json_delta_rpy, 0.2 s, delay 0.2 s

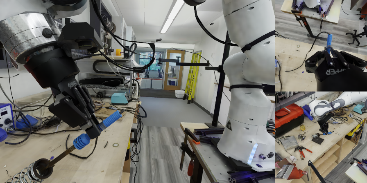R 481 222 201, -49 -7 -87, -19 98 2, 22. Camera 385 467 337, 4 -98 -20, -100 -5 5

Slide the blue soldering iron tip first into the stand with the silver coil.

{"arm": {"position": {"x": 3.6, "y": 0.3, "z": -1.6}, "rotation": {"roll": 0.1, "pitch": 0.0, "yaw": -0.1}, "grip": 0.00}}
